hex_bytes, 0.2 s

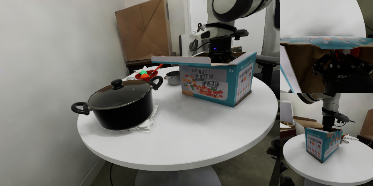R 294 239 553, 0 100 1, 60 1 -80, 19. Camera 313, -9 40 91, 98 21 0

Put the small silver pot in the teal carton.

80B7D15CA7F98007EBCC5
